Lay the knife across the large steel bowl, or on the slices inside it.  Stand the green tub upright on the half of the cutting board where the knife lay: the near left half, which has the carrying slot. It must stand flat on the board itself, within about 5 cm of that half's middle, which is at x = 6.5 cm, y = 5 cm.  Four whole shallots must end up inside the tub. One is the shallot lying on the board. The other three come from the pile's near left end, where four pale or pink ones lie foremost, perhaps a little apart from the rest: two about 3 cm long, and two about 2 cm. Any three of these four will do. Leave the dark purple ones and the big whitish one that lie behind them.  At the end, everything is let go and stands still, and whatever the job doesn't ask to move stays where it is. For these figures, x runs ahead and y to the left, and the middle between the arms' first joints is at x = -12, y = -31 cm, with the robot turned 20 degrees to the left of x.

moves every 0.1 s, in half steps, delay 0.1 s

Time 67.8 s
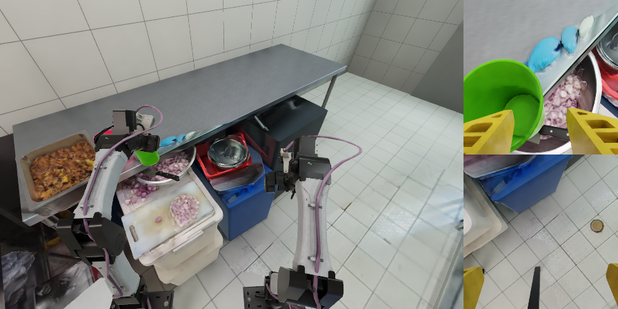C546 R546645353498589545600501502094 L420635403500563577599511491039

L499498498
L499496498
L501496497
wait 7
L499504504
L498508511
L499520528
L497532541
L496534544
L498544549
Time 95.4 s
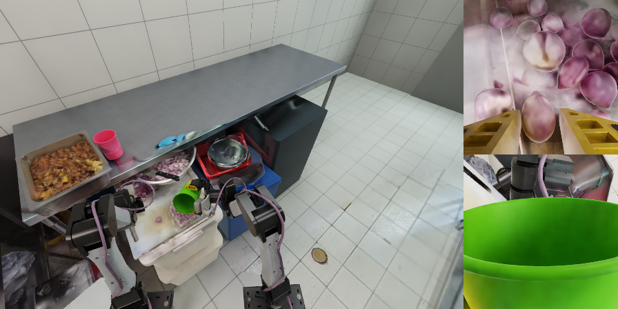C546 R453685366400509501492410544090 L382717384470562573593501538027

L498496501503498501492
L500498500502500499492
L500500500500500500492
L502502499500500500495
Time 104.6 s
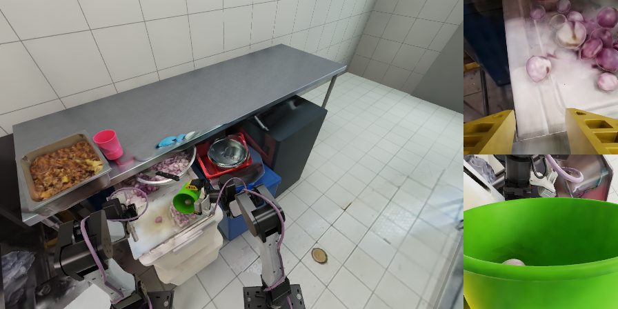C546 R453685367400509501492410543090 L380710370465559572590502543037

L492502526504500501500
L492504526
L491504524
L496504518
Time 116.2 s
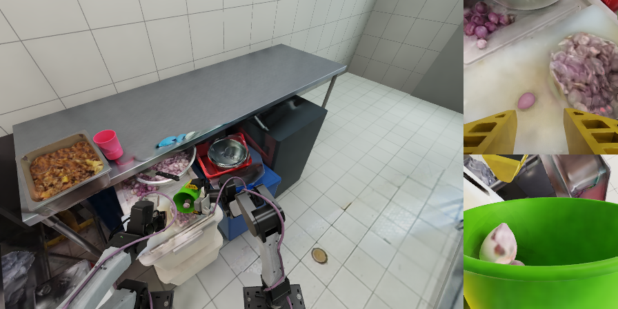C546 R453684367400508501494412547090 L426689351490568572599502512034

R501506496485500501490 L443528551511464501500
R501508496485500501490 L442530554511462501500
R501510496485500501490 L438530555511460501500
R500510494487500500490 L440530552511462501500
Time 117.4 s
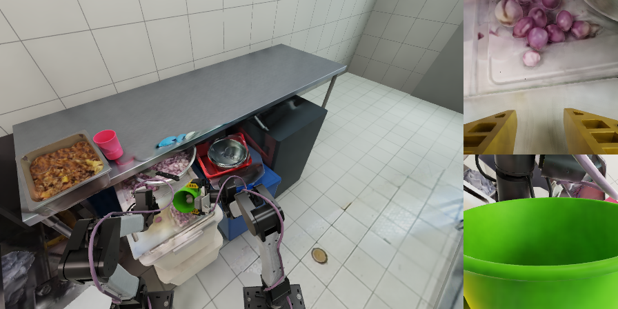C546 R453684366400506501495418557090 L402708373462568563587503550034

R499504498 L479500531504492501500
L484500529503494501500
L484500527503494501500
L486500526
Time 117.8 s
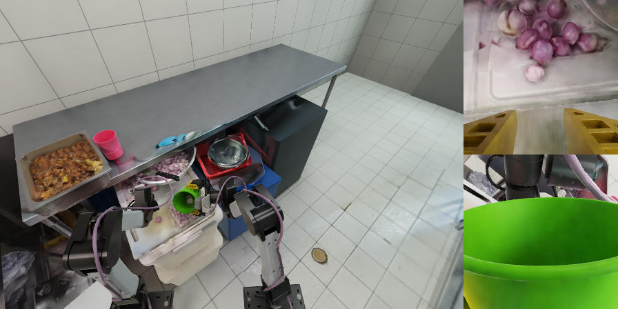C546 R453685366400506500495418557090 L399709377460567563586502552034

L485502524
L485504524
L488502521
L493502517
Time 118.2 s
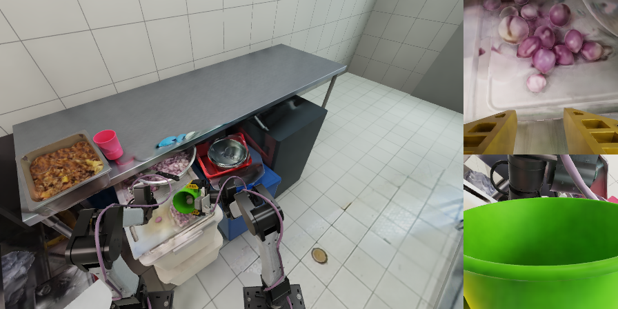C546 R453685366400506500495418557090 L398710379459567563585502553034

L496500514
L498500513
L498500513
L498500513
L499500509
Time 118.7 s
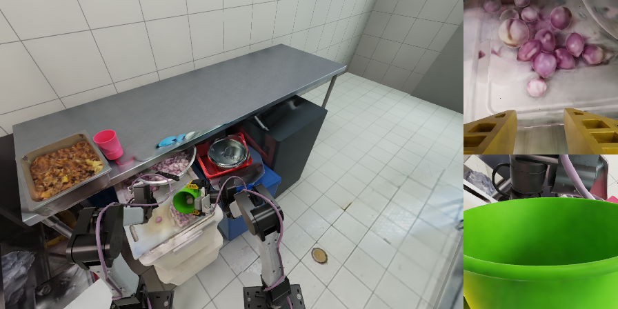C546 R453685366400506500495418557090 L397710380459566563585502553034

hold
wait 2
L498502501501494497500
L496502501501492496500
L489506504503486490500
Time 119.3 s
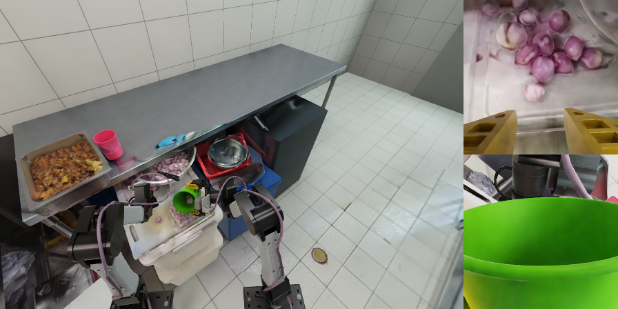C546 R453685366400506500495418557090 L397710381459566563584501554034

L484510503504480486500
L479522507503478484500
L476530510503480484500
L475534513501486489500
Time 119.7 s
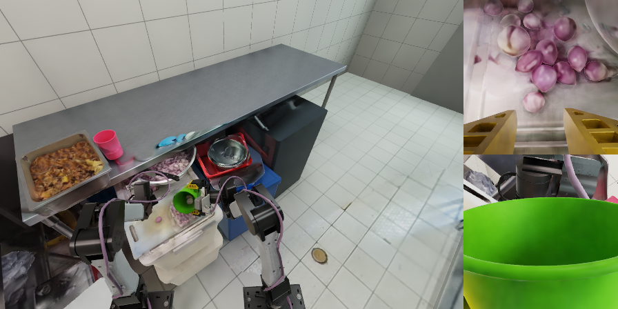C546 R453685366400506500495418557090 L395711383458567562580495559034

L477534519501490491500
L484522520502494495500
L490512520505498496500
L496504512
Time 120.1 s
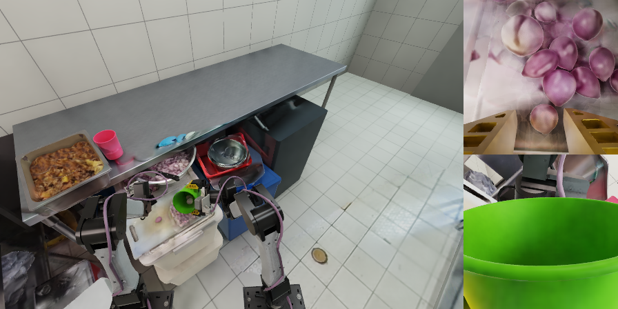C546 R453685366400506500495418557090 L391717386457569558577494564034

L498500505
hold
hold
L502500499501500497495
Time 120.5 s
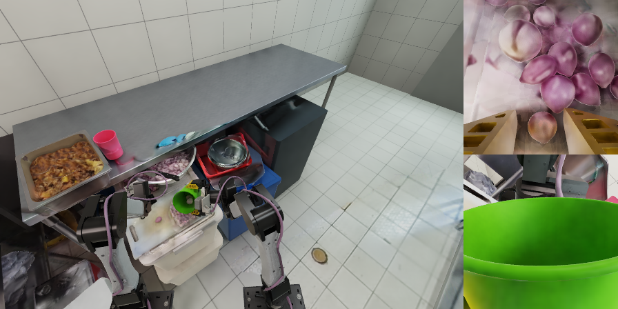C546 R453685366400506500495418557090 L390717387457568559577493564034

L502502499501500497495
L502502499501500497492
L500502500501500497492
L499502498499500498492
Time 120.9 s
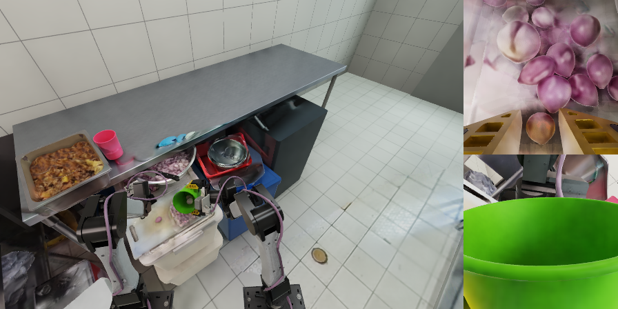C546 R453685366400506500495418557090 L391717387457568560577492563025

L501502497499500498492
L501502497499500498492
L501502497498500501492
L501502497498500501495
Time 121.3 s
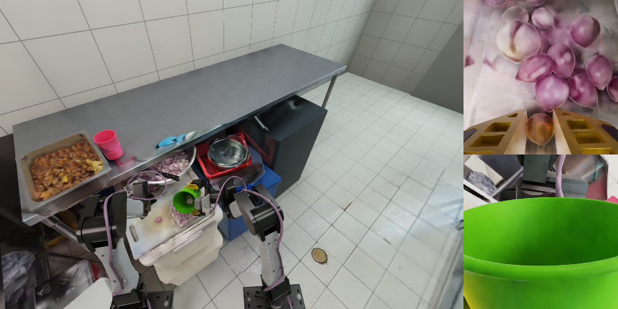C546 R453685366400506500495418557090 L390717387458568560577491563019

L501502497498500501495
L504494492498500501506
L508488487
L519470470
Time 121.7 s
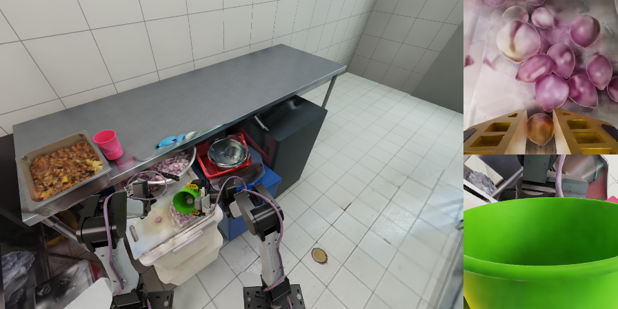C546 R453685366400506500495418557090 L391717387458568560577491563019

L531452454
L542444437498502505500
L549446433494506508500
L543466435491504510500
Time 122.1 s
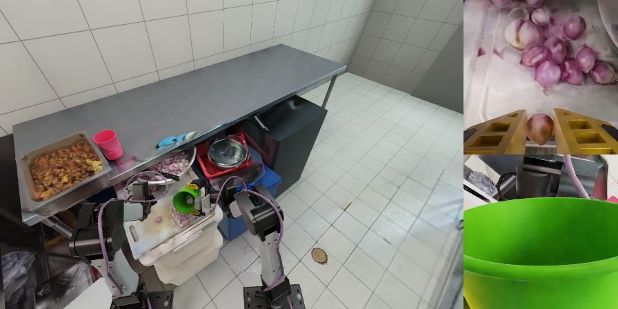C546 R453685366400506500495418557090 L395710381459568561578491562019

L542476431489508510500
L542478426487510513500
L546476423488512515500
L551458426492522513500
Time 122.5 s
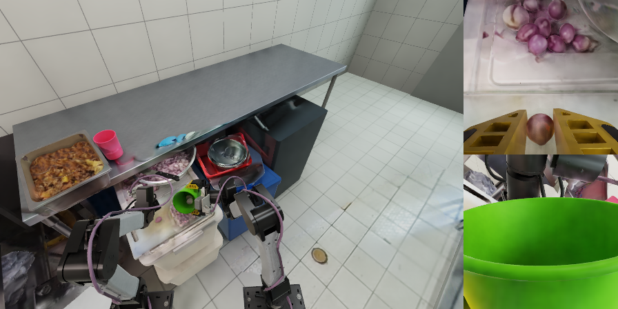C546 R453685366400506500495418557090 L404705372461568562582495557019

L554446424492530513500
L558438421493538511500
L563436424492546509500
L566446422488552508500
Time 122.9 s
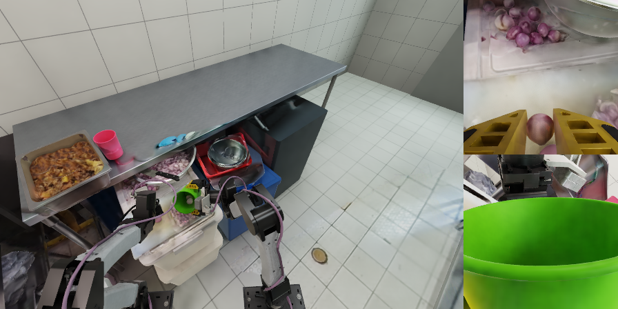C546 R453685366400506500495418557090 L413692363468564570590496544019

L570454419486554507500
L574454420484556508500
L575446424486556509500
L577436429490556508500
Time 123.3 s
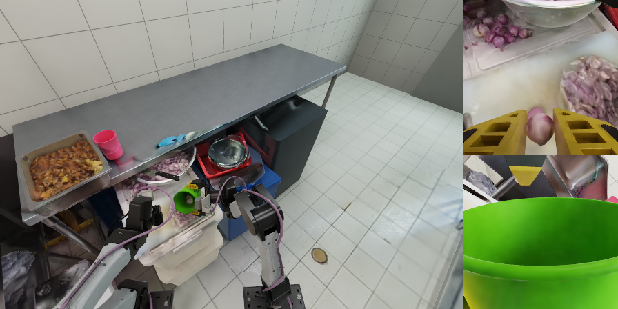C546 R453685366400506500495418557090 L424681353485564576598498521019

L576438432492554507500
L581460447491544505500
L586480462491534505500
L566494476493522504500
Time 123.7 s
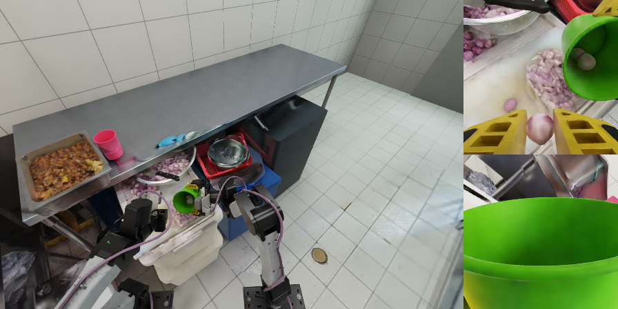C546 R453685366400506500495418557090 L438670344505563577600499494019

L550510504496506506500
L541516528501494504500
L543512538505492502500
L533508548510494499500
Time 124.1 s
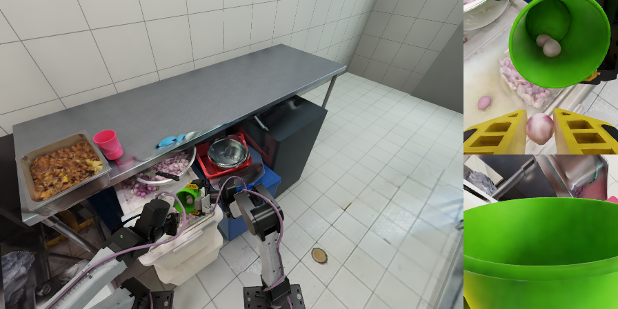C546 R453685366400506500495418557090 L449675344510569572599502484019

L519504550511492496500
L513498551515494495500
L509506544511496496500
L506506536509496497500
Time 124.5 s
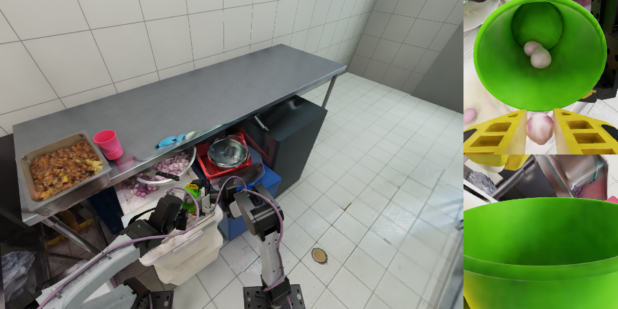C546 R453685366400506500495418557090 L454679350509569572599502486019

L505504526508498497500
L505504521506500498500
L504504518
L504508518
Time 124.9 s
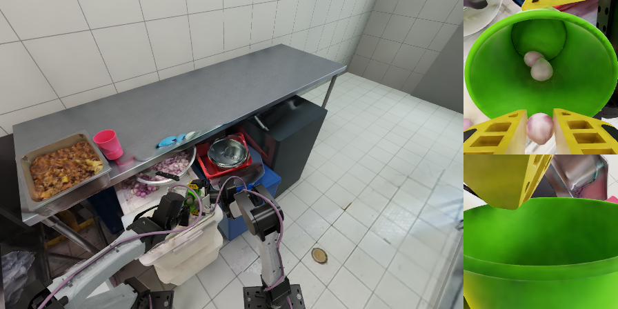C546 R453685366400506500495418557090 L454680354508567574599501488019

L505510515
L505510515
L504506511
L503502508
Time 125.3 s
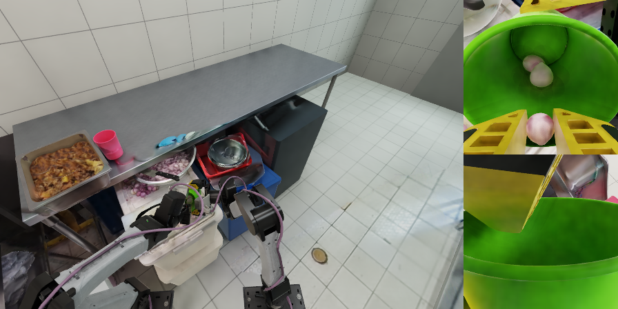C546 R453685366400506500495418557090 L455682357508567574599501488019

hold
hold
hold
hold
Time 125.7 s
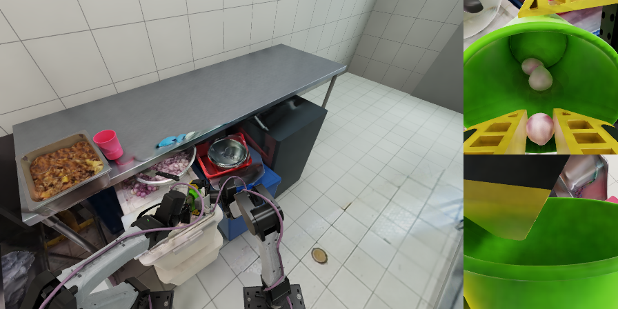C546 R453685366400506500495418557090 L455682357508567574599501488019

hold
hold
hold
hold
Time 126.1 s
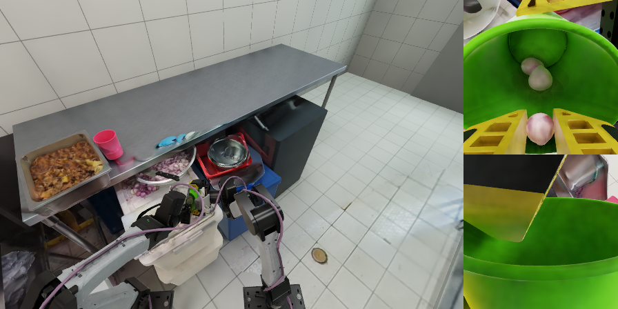C546 R453685366400506500495418557090 L455682357509566574599502487019

L499498498502500499514
L499498498502500499508
hold
L500496500
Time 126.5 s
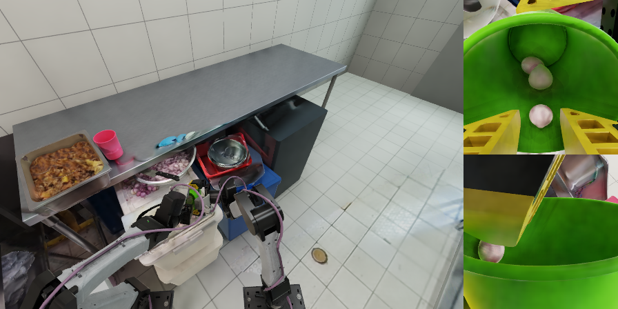C546 R453685366400506500495418557090 L455682357509566574599502487028

hold
hold
hold
hold
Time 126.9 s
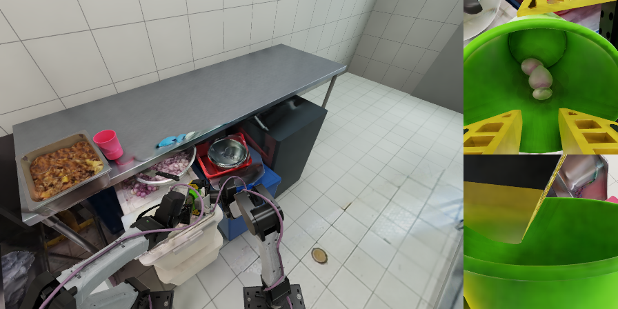C546 R453685366400506500495418557090 L455682357509566575599501487027

hold
L497492491
L491484480
L476472460
L462470443495502504500
L466486450493502504500
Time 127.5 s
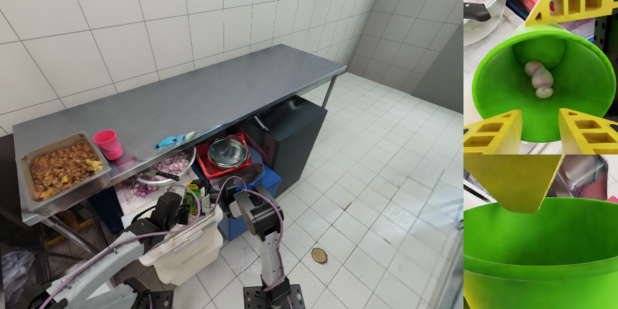C546 R453685366400506500495418557090 L453677355510563577599500487027

L450506458487510506500
L435524463486516509500
L437528464486518507500
L450538471487532506500
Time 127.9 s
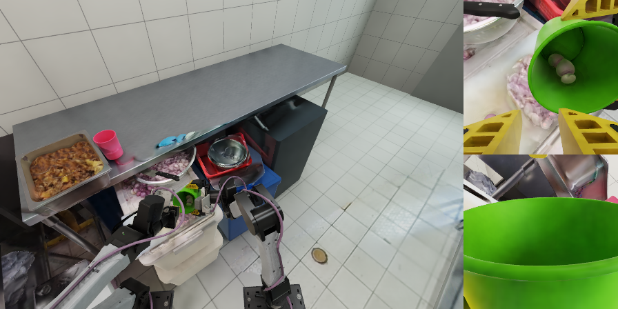C546 R453685366400506500495418557090 L442674350509563578599501488027

L457550481485542505500
L461556486487544505500
L478560493488552502505
L489564499491560499505
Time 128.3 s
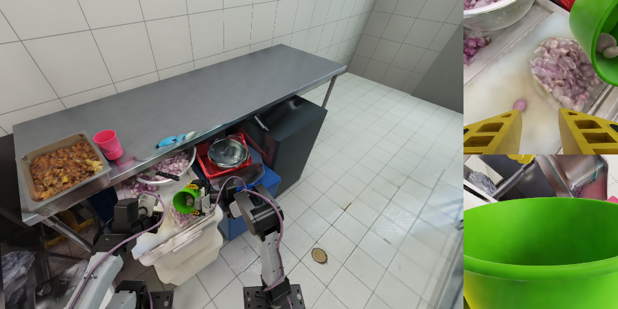C546 R453685366400506500495418557090 L429680348512566574598503480028

L497558503495556498500
L492556509499556498500
L493548511504558499500
L491538516508552497500
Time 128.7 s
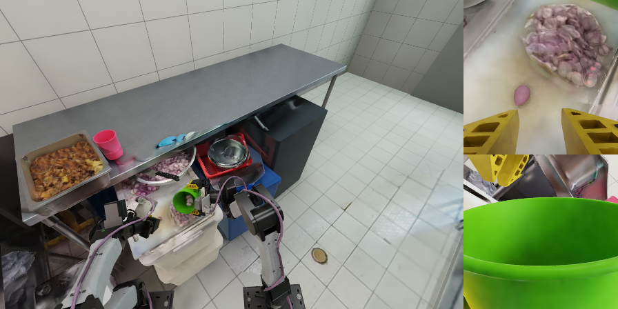C546 R453685366400506500495418557090 L424693348527573563592500461031

L491532516508548497500
L492514520512542498500
L491504522512536498500
L493504517511530496500
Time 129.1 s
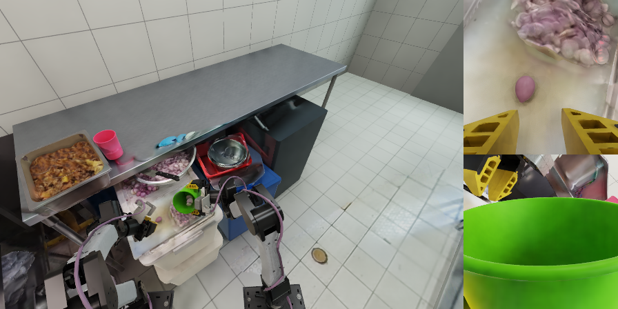C546 R453685366400506500495418557090 L420701348538574556583499444031

L498504513507526496500
L503502508504520494500
L504500507504516492500
L504502505501514491500
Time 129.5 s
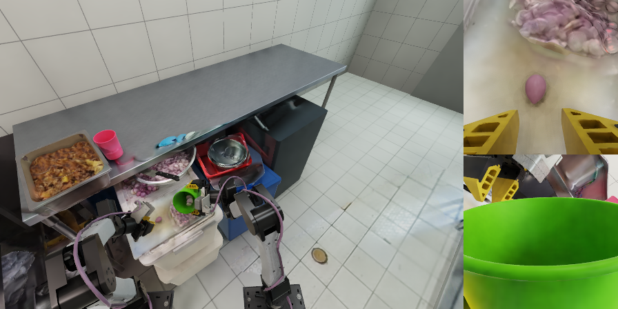C546 R453685366400506500495418557090 L418704350542573554577503436031

L503504503499514492500
L501506504499514490500
L505502502499512490500
L508498499498508488500
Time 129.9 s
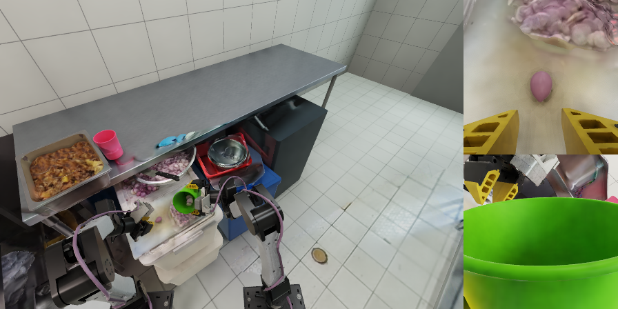C546 R453685366400506500495418557090 L416706351544573552574504432031

L514492497498506488500
L514492497498504488500
L514492497496502489500
L512492498496502489500
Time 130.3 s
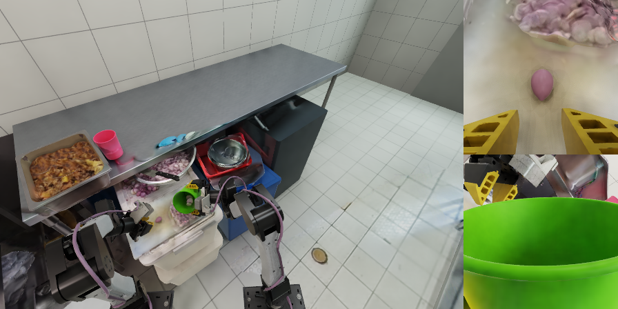C546 R453685366400506500495418557090 L416706351545573551572504431031

L512494498496502489500
L509496497497502492500
L508500497
hold
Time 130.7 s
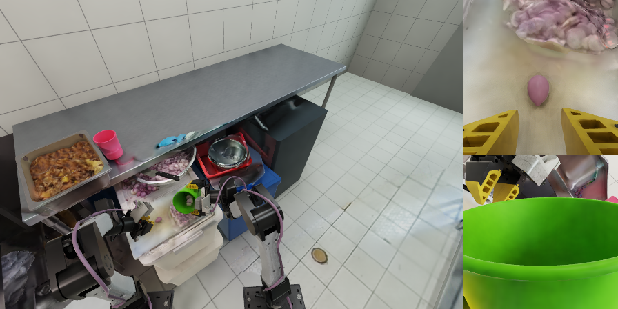C546 R453685366400506500495418557090 L417705351548572550572501430031

hold
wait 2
L501504504
L504510507
L510520516
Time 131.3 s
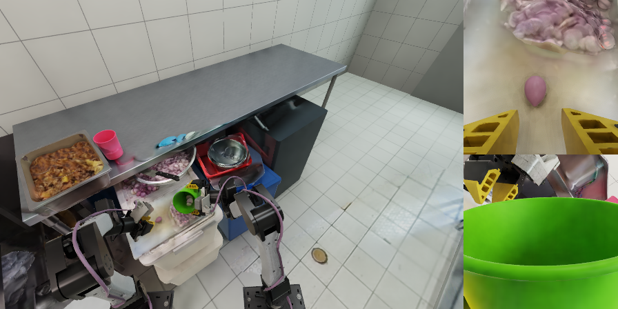C546 R453685366400506500495418557090 L417705351549572550572500430031

L515530525
L520536529
L519542530
L512536523501494502500
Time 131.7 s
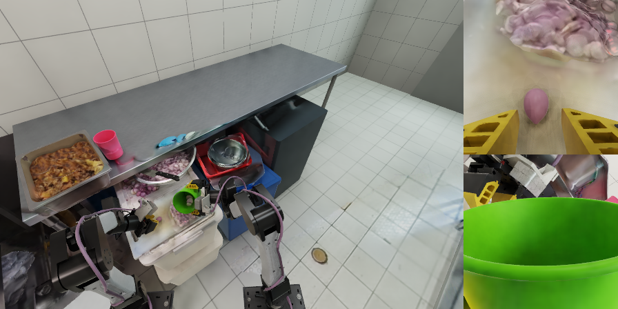C546 R453685366400506500495418557090 L421709354551571549570499429031

L505530520499492504500
L498520511499492504500
L496514506500494506500
L494512500498494505500
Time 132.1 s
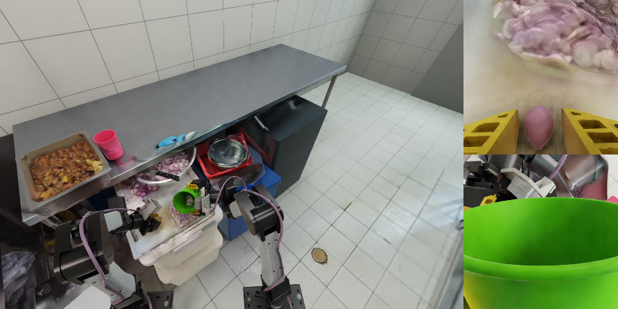C546 R453685366400506500495418557090 L423711357551570550571499429031

L494514496498496505500
L496514495498496505495
L496514495498496505495
L496512495498496505492
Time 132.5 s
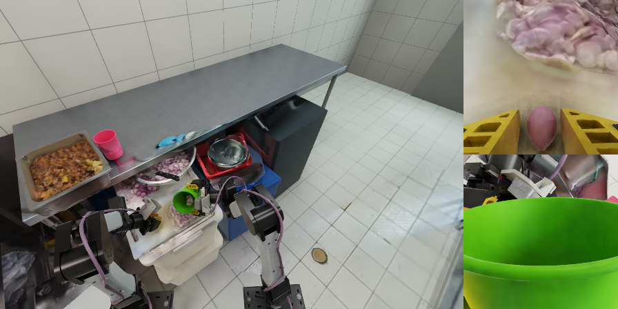C546 R453685366400506500495418557090 L422712357550570551571500430028

L497506497497498503492
L498502501499500503492
L498502501499500503492
L498502501499500503495
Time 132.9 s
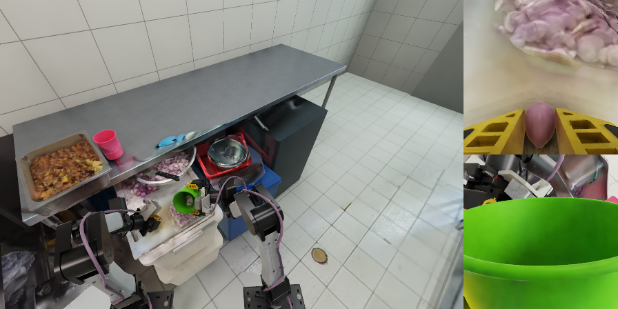C546 R453685366400506500495418557090 L422713357549571551572500431022

L498502501499500503495
L494490496501500502506
L489478491
L488450479501494502500
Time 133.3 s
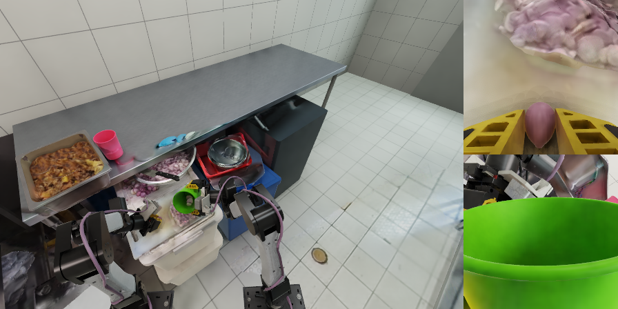C546 R453685366400506500495418557090 L422713357549571550572500431022

L490422470502490499500
L505398465506478498500
L522396459504468494500
L541404452501458491500
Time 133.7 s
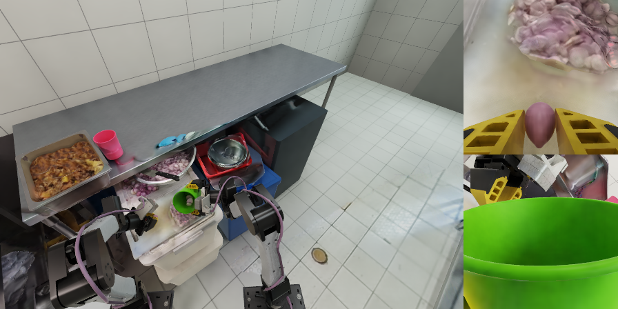C546 R453685366400506500495418557090 L421701354543570556576505436022

L552416448496450489500
L550420449495444485500
L543422452495438485500
L535428454493434486500
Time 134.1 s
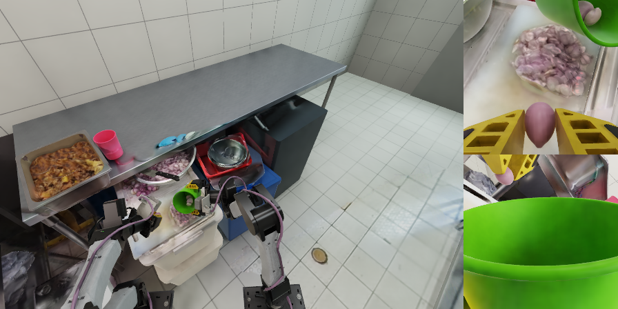C546 R453685366400506500495418557090 L431684347532566568587508451022

L532430457493432486500
L534438476494436489500
L535444490499440492500
L515466501501448496500
